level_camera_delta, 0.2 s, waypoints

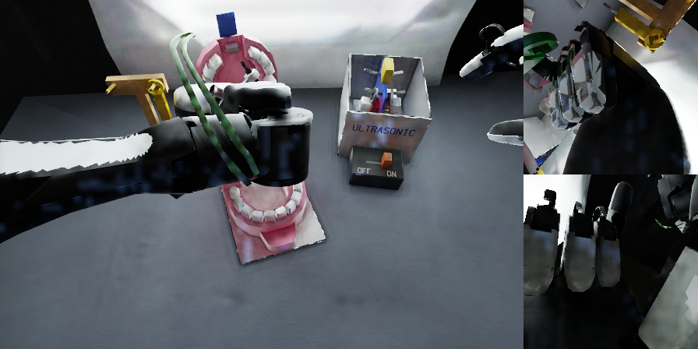R 235 250 274, -87 47 -14, 44 62 -65, 54, tips 37 112 71, 39 34 79, 25 72 4, 39 72 -9, 54 69 -26. L -71 399 323, 34 91 24, -50 -4 86, 14, tips 32 -89 66, 31 -50 67, 17 -69 6, 32 -69 -7, 46 -70 -20. Camera 485, -4 81 59, 100 5 0

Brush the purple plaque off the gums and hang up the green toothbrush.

R500500500500500500505t500500500i500500500 L523477503501503495486t499500500i500500500
